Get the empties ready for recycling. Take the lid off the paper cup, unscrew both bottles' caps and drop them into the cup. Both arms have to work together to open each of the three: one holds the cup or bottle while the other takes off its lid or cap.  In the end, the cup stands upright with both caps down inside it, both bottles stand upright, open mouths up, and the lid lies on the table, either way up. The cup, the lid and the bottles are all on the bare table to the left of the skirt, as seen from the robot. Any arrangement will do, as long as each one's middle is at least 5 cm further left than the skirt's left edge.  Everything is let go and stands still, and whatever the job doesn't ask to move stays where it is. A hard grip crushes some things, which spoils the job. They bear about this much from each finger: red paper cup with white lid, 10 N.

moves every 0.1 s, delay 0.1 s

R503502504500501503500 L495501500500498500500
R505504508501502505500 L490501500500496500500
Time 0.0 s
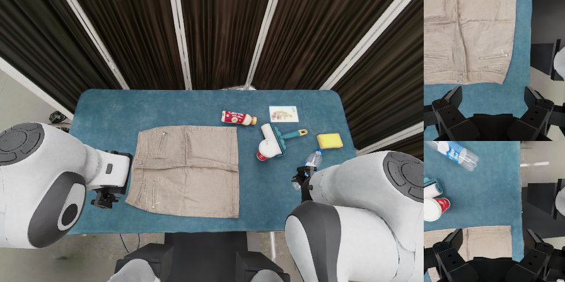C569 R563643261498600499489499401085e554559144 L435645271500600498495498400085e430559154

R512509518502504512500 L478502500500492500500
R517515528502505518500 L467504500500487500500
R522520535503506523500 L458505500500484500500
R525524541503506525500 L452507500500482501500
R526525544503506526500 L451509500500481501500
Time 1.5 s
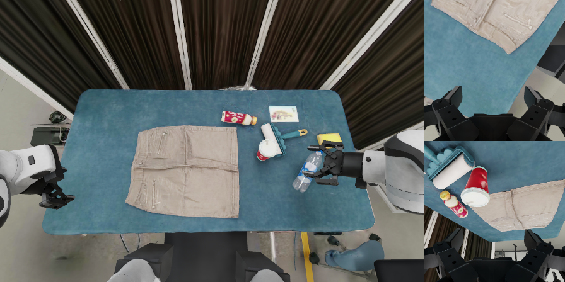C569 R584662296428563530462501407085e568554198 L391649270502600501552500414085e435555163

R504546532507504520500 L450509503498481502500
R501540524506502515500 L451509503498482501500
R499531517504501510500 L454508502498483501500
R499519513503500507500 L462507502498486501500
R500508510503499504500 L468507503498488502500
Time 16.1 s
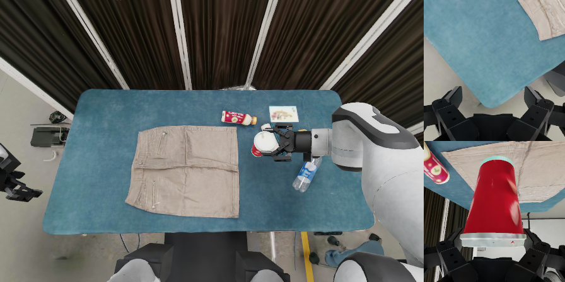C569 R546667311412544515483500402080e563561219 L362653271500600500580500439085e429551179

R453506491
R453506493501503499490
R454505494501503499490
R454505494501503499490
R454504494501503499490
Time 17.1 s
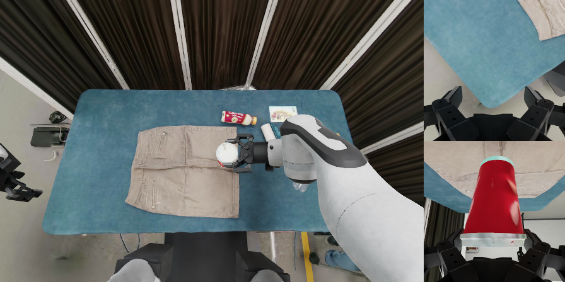C569 R511670301411545511486498401080e555556210 L362653271500600500580500439085e429551179

R455505493502503499490
R455506493502503499490
R455506493502502499490
R455507493502502499490
R455507494502502499490
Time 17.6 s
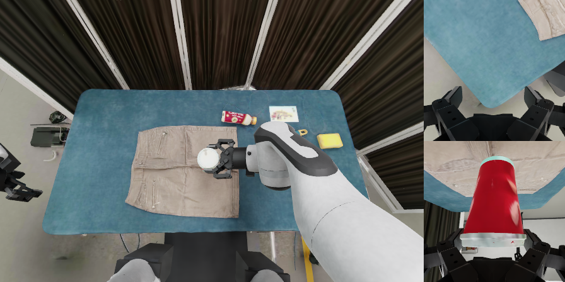C569 R494671296411545511487498401080e551556208 L362653271500600500580500439085e429551179

R455507494503502498490
R455507494503502498490
R455507494503502498490
R455508494502502499490
R455509494
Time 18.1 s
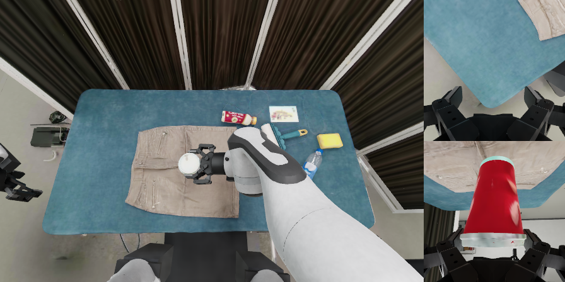C569 R476671291411545510488498401080e547556207 L362653271500600500580500439085e429551179

R455510495
R454511496502502499490
R453513497
R451514499502501498490
R450515500
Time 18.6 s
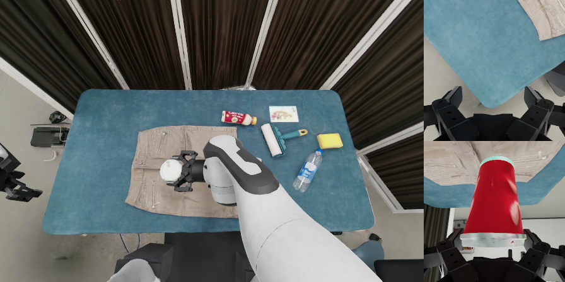C569 R460671285411545509489498401080e543556206 L362653271500600500580500439085e429551179

R449515501
R449515501502501499490
R448516501
R448516501
R448517501
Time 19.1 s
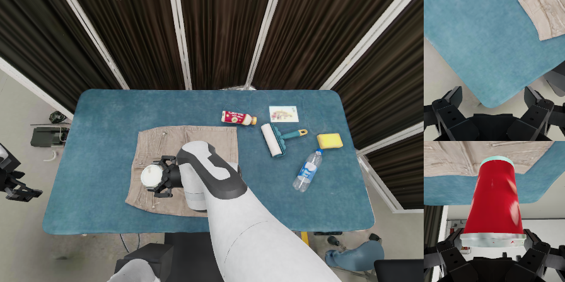C569 R444673280411544508491499400080e537558208 L362653271500600500580500439085e429551179

R447517500501502498490
R447517499
R447517499501501498490
R446518499
R446519500
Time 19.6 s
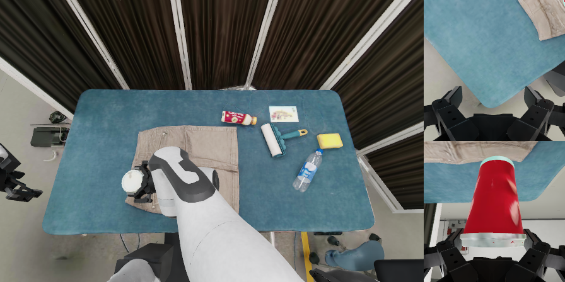C569 R428674276411545507492499400080e531561211 L362653271500600500580500439085e429551179

R446520500
R446522499501502499490
R446524498
R446525498
R447527499500502499490
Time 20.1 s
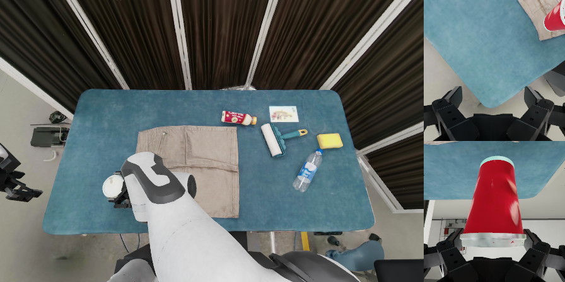C569 R410677271411545506494500400080e522567214 L362653271500600500580500439085e429551179

R447528498
R447530499
R447532499501503498490
R449534498501503498490
R452534499501503498490
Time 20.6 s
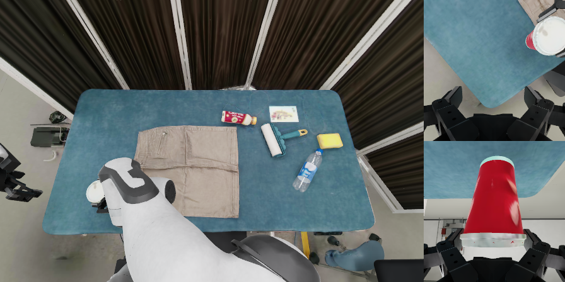C569 R394682267411545504495499400080e513574218 L362653271500600500580500439085e429551179

R461531501501503498490
R467530503501503499490
R472528504501504499490
R476526505500504499490
R479524504500504498490
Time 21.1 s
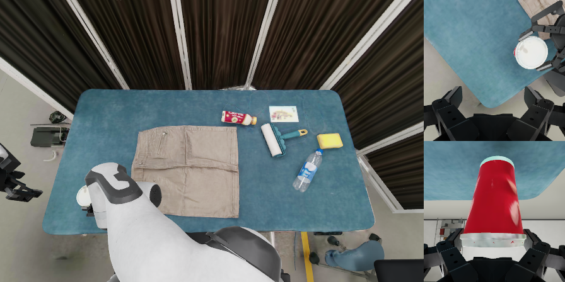C569 R384688265410544504495500400080e506582219 L362653271500600500580500439085e429551179

R481522504501503498490
R484519504501503498490
R485519503501503498490
R486519503500504498490
R485520503500504498490
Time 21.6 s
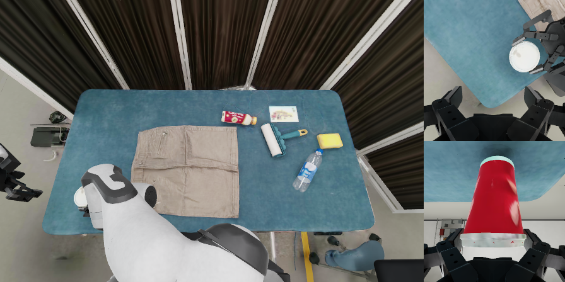C569 R380690265411545504495500400080e503585220 L362653271500600500580500439085e429551179

R486519503501503498490
R489518503501503498490
R491516504501503499490
R493515504501503499490
R494514504501503499490
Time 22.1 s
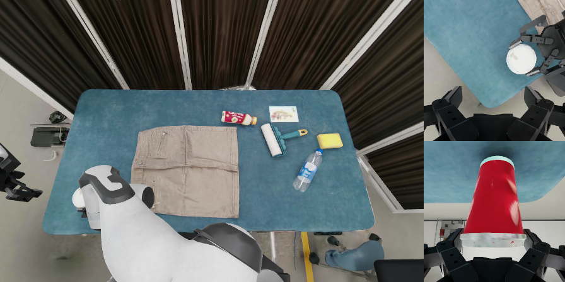C569 R378692265411545504495500400080e501587220 L362653271500600500580500439085e429551179

R494514504500503498490
R494514504500503498490
R494514504500503498490
R494514504500503498490
R494514504500503498490
R494514504500503498490
R494512503500503499490
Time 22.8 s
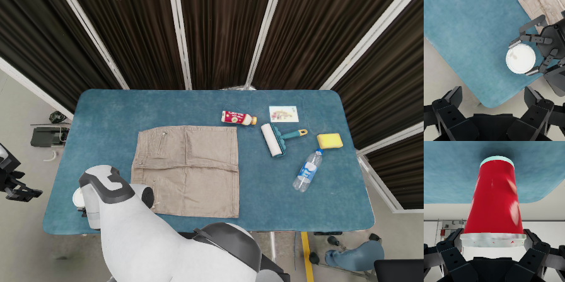C569 R378693265411545505494500400080e501588220 L362653271500600500580500439085e429551179

R495509502
R497505501
R499501502
hold
hold
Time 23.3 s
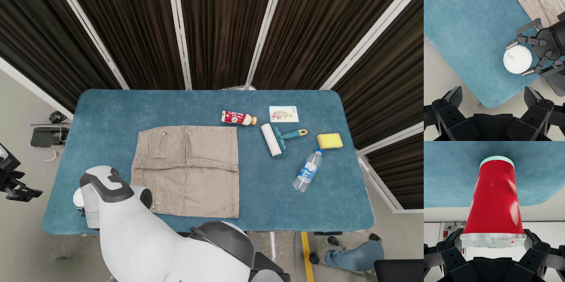C569 R377695265411546507492499400080e499590221 L362653271500600500580500439085e429551179

hold
hold
R501500501501500500514
R501500501501500500505
R501500501500500500505
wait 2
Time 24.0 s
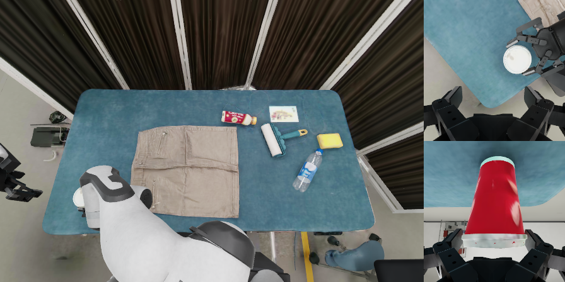C569 R377695266411546507492500400085e499591221 L362653271500600500580500439085e429551179

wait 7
R503502499
R505505499
R509512498
R513519497
R512526495500501500500
R510530494
R503530494
R499529494
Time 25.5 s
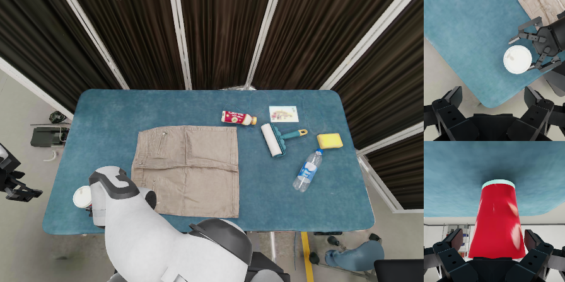C569 R380704266413548509490500401085e498593222 L362653271500600500580500439085e429551179

R496520495501499503500
R491515497501500503500
R488511499502500503500
R486509500502500503500
R488507500502500503500
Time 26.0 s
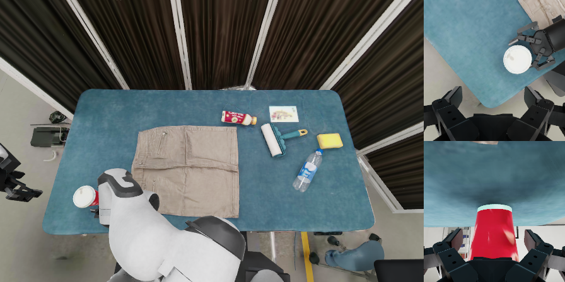C569 R380711264413548509489499401085e496598223 L362653271500600500580500439085e429551179

R488506500
R489506501
R488505501
R489505501
R489504501
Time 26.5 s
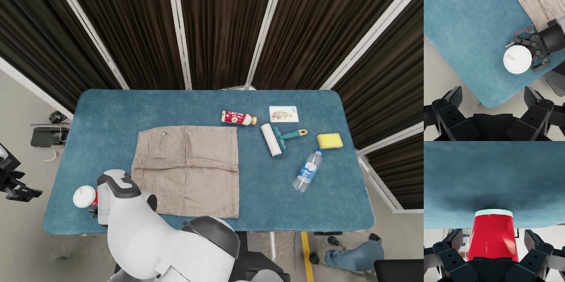C569 R377713265412547509489500401085e494601223 L362653271500600500580500439085e429551179

R490504501
R492503501
R494502500
R496501500
R496500500
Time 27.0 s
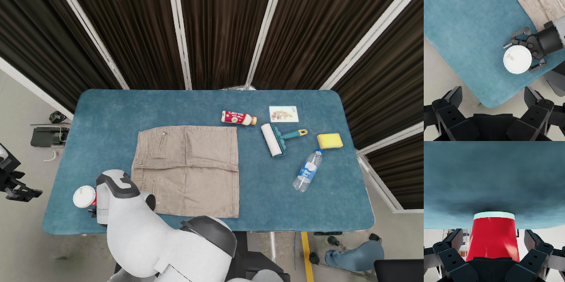C569 R375714265412546509489500401085e493603223 L362653271500600500580500439085e429551179

R497500500
R497500499
R497500499
R497501499
R497500499
R497500499
R497500499
R497500499
R497501499
R497501499
R498500499
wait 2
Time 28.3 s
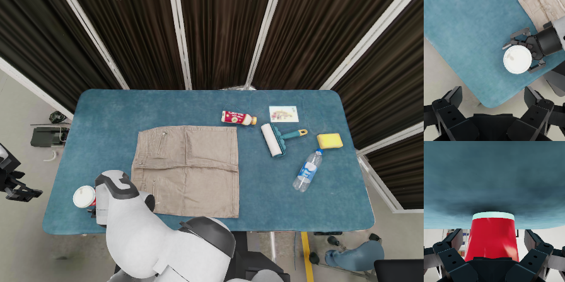C569 R375715265412546509490500401085e493603222 L362653271500600500580500439085e429551179

hold
R499500501500500501472 L501504497
R499500500500500501472 L502508494
R499500500500500501475 L505519486500499500500
R499500500500500501484 L506528480500498500500
R499500500500500501493 L506535475501497501500
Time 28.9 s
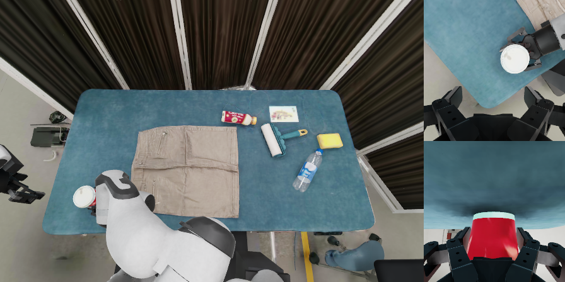C569 R375715265412546510489500401057e493603222 L364657268501600499580498440085e430551179

L506539473501496501500
L507539472502496502500
L507539472502496502500
L507539473502496502500
L508539475503495502500
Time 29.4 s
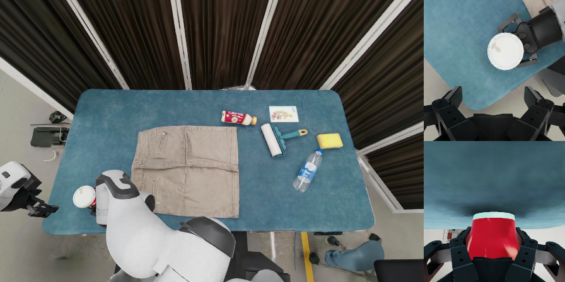C569 R374715265412546510489500401057e493603222 L367672258501600498582498442085e431552177

L508540480503495502500
L508538486502495501500
L505531491502496501500
L502527498501497501500
L499524503501497502500
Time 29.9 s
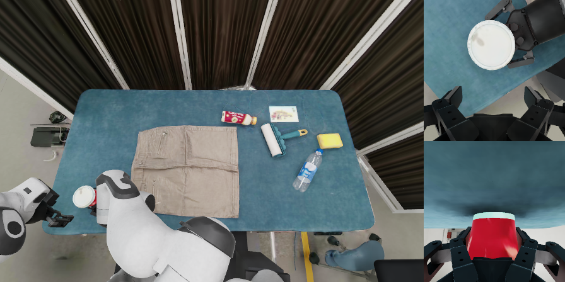C569 R374715265411545510489500401057e493604222 L372684251501600500584499445085e430552178

L498522505500497502500
L498521506500497501500
L499519507
L499515507
L499514508
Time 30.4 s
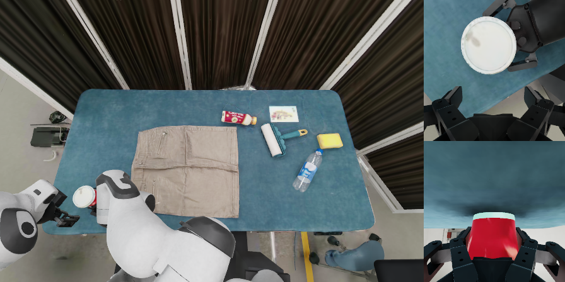C569 R374715265411545510489500401057e493604222 L373690252501600499584499446085e428551182

L499513509
L500513509501497501500
L500513509501497501500
L500511508501497500500
L499508507
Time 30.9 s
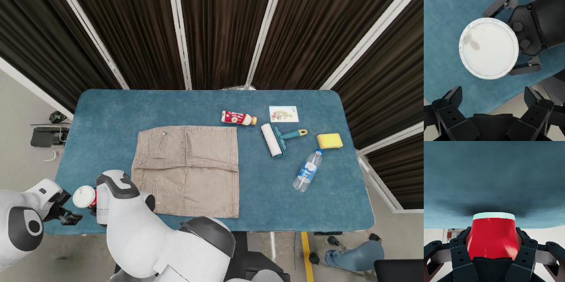C569 R374715265411545510489500401057e493604222 L373692253500600499584500446085e426551185

L498506507
L498505507
L497504507
L497504507
L497504507
L497504507
L497504507
L498504506
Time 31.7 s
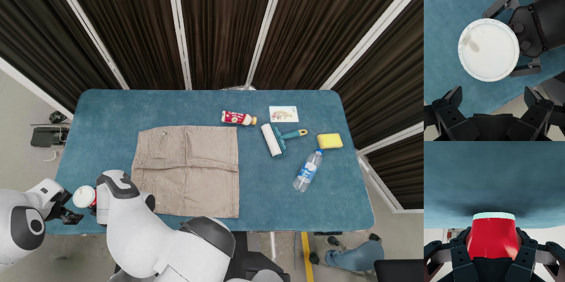C569 R374715265411545510489500401057e493604222 L374693253500600500585500447085e426551187

L497503504
L497502503
L497500502
L497500501
L497499501
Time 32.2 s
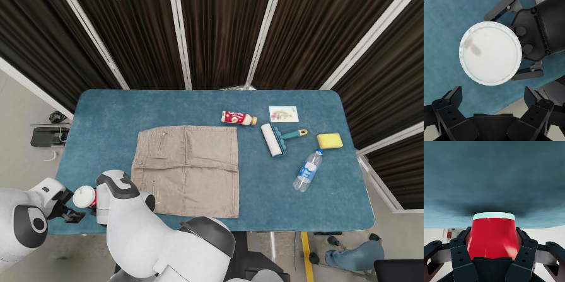C569 R374715265411545510489500401057e493604222 L374694254500600500585500448085e425551188

L497499501
L497499501
L497499501
L497499501
L497499501
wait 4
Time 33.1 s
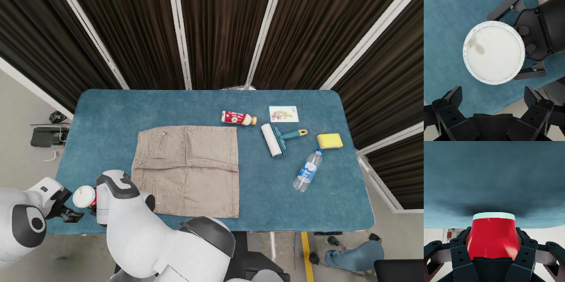C569 R374715265411545510489500401057e493604222 L373694254500600500586500448085e424551189

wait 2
L501501501
L502501502
L503503506500501500500
L504503509
L505503512500502500500
L506503514
L507502514
L507502515500502501500
